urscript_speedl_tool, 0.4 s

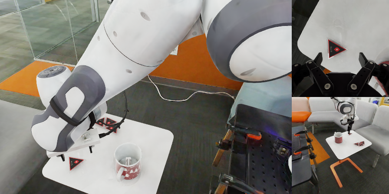R -211 588 405, 1 100 -1, 92 -1 38, 88. Camera 632, 3 61 79, 100 -5 0

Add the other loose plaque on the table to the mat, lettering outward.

speedl(in_tool([0.002, 0.002, 0.030, -0.01, -0.01, 0.00]), a=5)
rq_move(1)
